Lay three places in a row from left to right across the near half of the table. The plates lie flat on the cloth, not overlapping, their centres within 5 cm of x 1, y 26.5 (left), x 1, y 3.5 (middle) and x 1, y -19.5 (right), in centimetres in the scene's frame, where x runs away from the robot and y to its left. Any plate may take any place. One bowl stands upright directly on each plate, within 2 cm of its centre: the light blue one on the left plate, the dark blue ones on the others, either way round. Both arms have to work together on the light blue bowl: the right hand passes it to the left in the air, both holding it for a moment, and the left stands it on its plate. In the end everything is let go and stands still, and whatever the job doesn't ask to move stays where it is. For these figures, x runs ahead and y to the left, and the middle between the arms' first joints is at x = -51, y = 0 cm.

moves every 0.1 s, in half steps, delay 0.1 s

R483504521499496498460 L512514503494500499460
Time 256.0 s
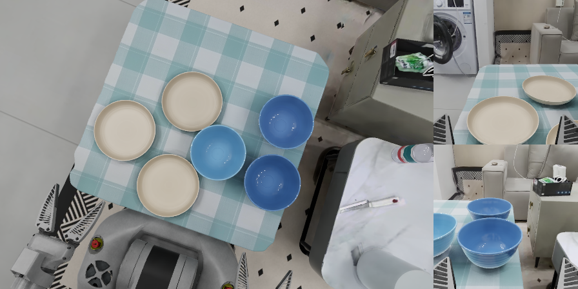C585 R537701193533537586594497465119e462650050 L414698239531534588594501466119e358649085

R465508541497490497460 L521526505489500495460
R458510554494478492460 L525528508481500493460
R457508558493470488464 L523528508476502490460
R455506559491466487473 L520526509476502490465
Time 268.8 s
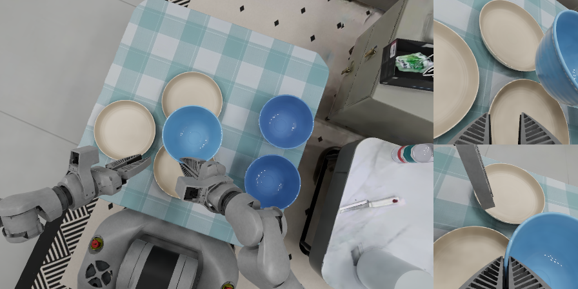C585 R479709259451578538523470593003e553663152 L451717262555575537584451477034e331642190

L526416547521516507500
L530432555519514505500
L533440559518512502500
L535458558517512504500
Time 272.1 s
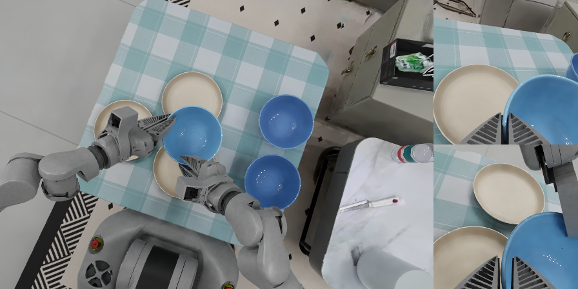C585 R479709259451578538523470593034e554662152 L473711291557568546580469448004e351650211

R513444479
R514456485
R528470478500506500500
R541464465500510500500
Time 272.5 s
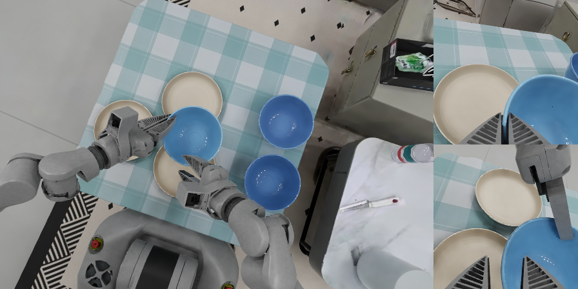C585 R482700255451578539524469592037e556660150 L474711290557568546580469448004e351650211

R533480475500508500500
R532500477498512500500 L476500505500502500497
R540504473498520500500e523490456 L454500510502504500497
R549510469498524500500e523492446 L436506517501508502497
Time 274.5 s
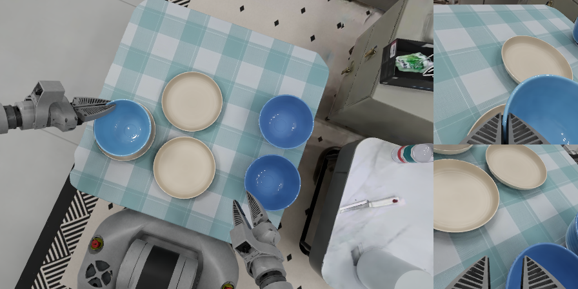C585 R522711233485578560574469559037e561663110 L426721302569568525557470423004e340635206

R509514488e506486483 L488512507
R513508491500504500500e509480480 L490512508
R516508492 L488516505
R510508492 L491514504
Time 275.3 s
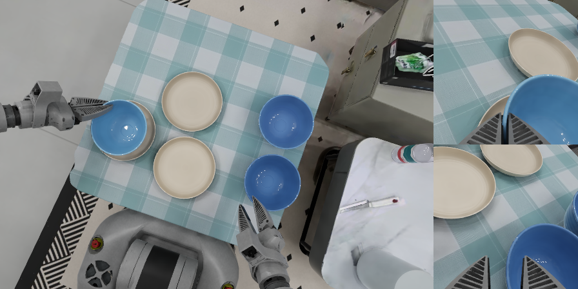C585 R526715229487579560577469556037e561662104 L423726303569568524557470423004e341637206

R504502499 L491510504
R502502499 L493506502
L498502501
hold
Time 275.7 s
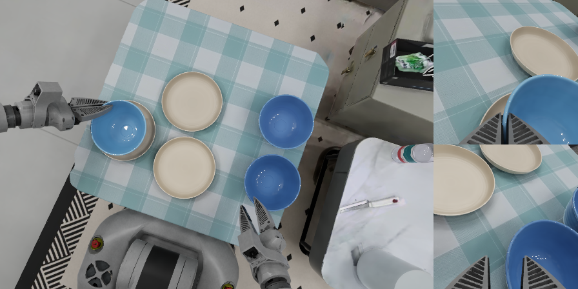C585 R527715229487579560577469556037e560661103 L422728303569568524557470423004e341638207

R501496502 L497500503
R501496502 L497500503
hold
hold
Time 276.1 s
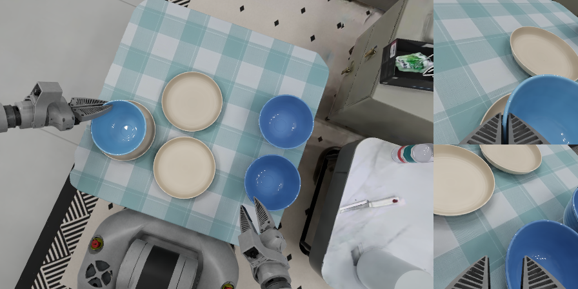C585 R527715229487579561577469556037e560661103 L422728303569568524556470423004e341638207

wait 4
R502520511
R504540519
R506542526
R506538528
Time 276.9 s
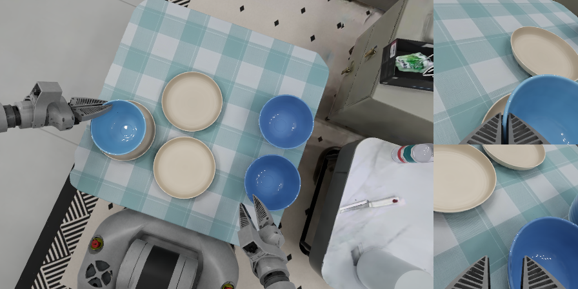C585 R527722231487579560577470557037e560663103 L422728303569568525557470423004e341638207

R505530524
R504520519
R501510513500502500463
R501502506500502500463
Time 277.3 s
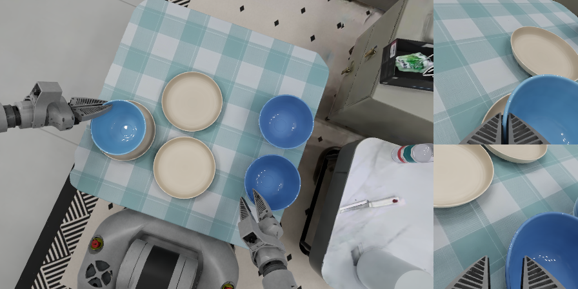C585 R528727234487579560577470556027e559664105 L422728303569568525557470423004e341638207

R503500503500502500484
hold
R498486500
R494468501
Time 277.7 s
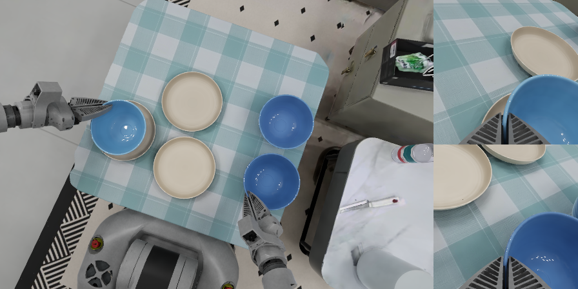C585 R528727235487579560577470556003e559665106 L422728303569568525557470423004e341638207

R476444505
R461432507
R475450510
R492480508
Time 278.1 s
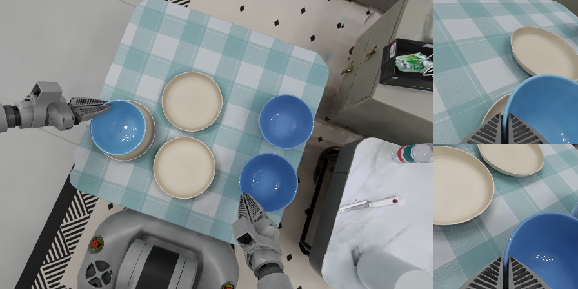C585 R523716236487579560577470556003e559666112 L422728303569568525557470423004e341638207

hold
R496502499
hold
hold
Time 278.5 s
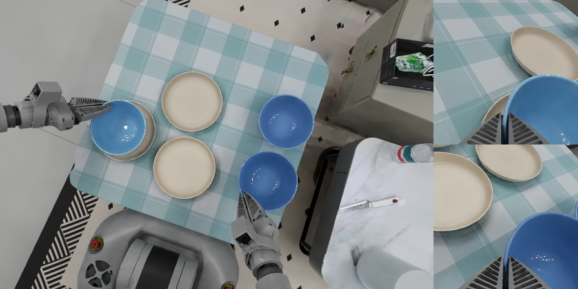C585 R523716236488579560577470556003e559666114 L422728303569568525557470423004e341638207

hold
hold
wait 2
R475494500500494500498 L500498500500502500535
R452490503502490500498 L500498500500502500535
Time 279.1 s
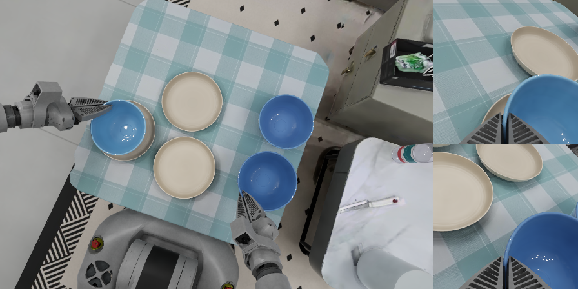C585 R521716235487579560576470557003e560666114 L421728303569568524556470423014e341637206

R438484501502478500498 L495484503500500500524
R433484498502468500498e531450501 L488472499
R437482503504462501498e532448497 L480456497
R439486504504462501498 L474450498
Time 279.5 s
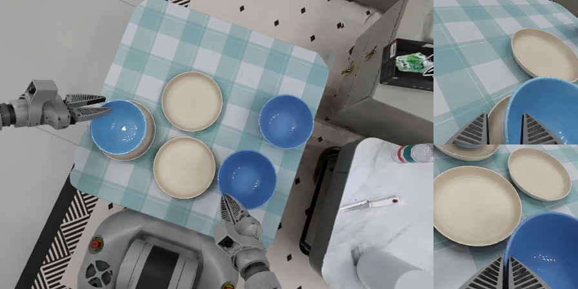C585 R508715234476579557566471569003e562662116 L419724303569568525556471423038e340635206

R441492504504462501498 L470444497
R437492505504460501498 L468440496
R440494508506462501498 L465442493500500500534e484484482
R439496512506462501498e489522530 L465444493500500500534e484488480
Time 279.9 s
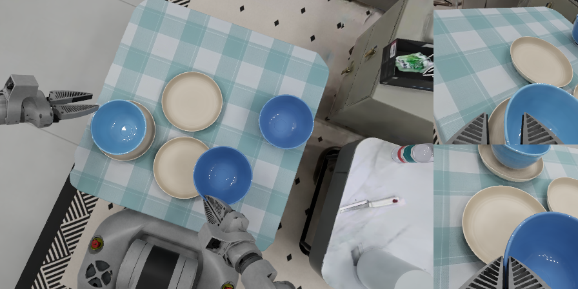C585 R493715233458578547542470586003e563660119 L413709305570567526556472422054e337629203

R438504512504460501498e482532539 L468474480496500501517
R432508510503460503498 L471474485
R441510513503468503498 L484482490
R454510513503476503498 L495494495
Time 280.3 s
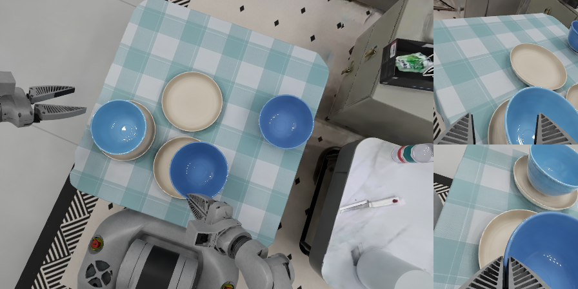C585 R481719234447577536519470593003e560664126 L407704302569568525557471423070e335627200

R463510510501482502498 L503500495e502516500
R478506507502488500498 L503500495e502520500
R486508505502494500498 L503512488
R491516502 L502510492
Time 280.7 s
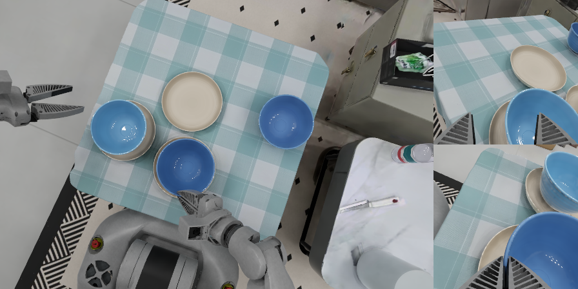C585 R476721235443576532511469594003e558667131 L407704302569568525557471423070e335628200

R492518500
R491516502 L500496500
R494512501
R494510501 Le502518500
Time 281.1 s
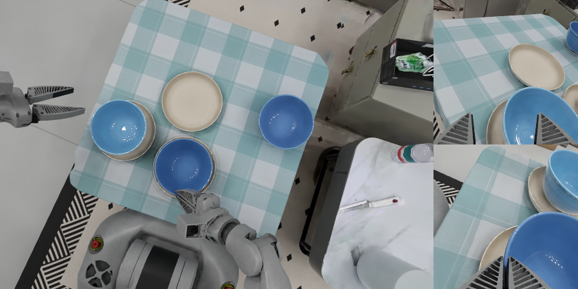C585 R474724236443576531511469594003e557668131 L407704302569568525556470423070e335629200

R494512501 Le502520500
R494512501 L503508495
R496510501
R498506501 L499496504
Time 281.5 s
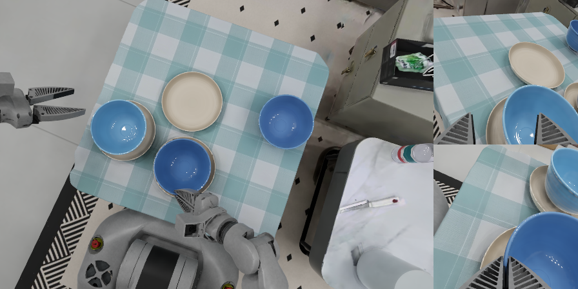C585 R473726236443576531511469594003e556669131 L407705301569568524556470423070e335631200

L499496504
hold
hold
hold
